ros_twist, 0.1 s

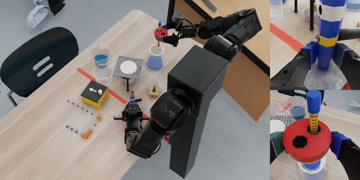R 324 -297 231, 85 37 -38, 40 -92 0, 62. L 263 -8 38, 61 -77 -19, -78 -62 1, 23. Camera -186 544 1206, 35 -44 -83, -78 -63 1

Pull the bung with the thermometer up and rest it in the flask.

right_twist: {linear: {x: 0.003, y: 0.000, z: -0.022}, angular: {x: 0.03, y: -0.02, z: 0.01}}
right_gripper: {position: 0.021}
left_twist: {linear: {x: 0.000, y: 0.000, z: 0.000}, angular: {x: -0.04, y: 0.04, z: -0.04}}
left_gripper: {position: 0.000}
